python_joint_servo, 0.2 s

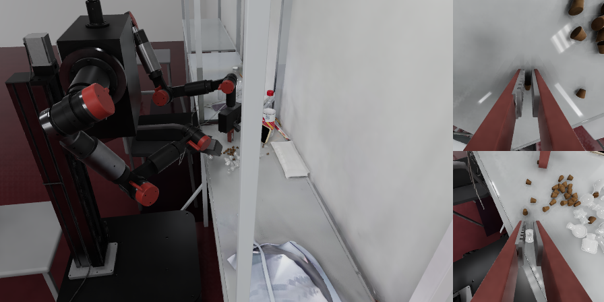R joints 116 -107 -127 -68 19 59 -25, 332 122 32, 32 58 -75, 88 -48 0, 9. L joints -110 -108 107 -80 11 105 21, 441 253 12, 0 0 -100, -66 -75 0, 7. Camera 218 -1068 844, 13 82 -56, 99 -15 0
right.servo_j([2.016, -1.862, -2.214, -1.186, 0.334, 1.033, -0.433])
right.gripper.move(0.009)
left.servo_j([-1.926, -1.893, 1.863, -1.393, 0.187, 1.828, 0.372])
left.gripper.move(0.007)

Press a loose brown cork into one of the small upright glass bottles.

right.servo_j([2.022, -1.864, -2.209, -1.196, 0.333, 1.050, -0.431])
right.gripper.move(0.004)
left.servo_j([-1.932, -1.897, 1.869, -1.398, 0.190, 1.839, 0.369])
left.gripper.move(0.001)
